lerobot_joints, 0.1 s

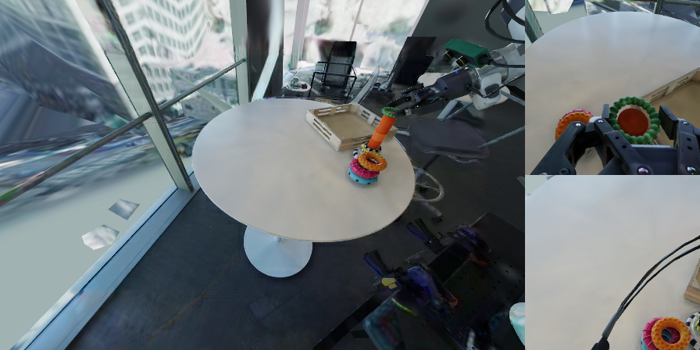R joints -21 8 -9 -129 70 119 55, 559 -123 208, 51 63 -58, 77 -64 -2, 63. Camera 279 510 466, 60 -34 -72, -47 -88 2
{"j1.pos": -21.0, "j2.pos": 8.0, "j3.pos": -9.3, "j4.pos": -128.8, "j5.pos": 69.7, "j6.pos": 119.5, "j7.pos": 54.8, "grip.pos": 72}

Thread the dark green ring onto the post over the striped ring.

{"j1.pos": -21.0, "j2.pos": 10.2, "j3.pos": -9.1, "j4.pos": -129.1, "j5.pos": 72.1, "j6.pos": 120.3, "j7.pos": 51.1, "grip.pos": 57}
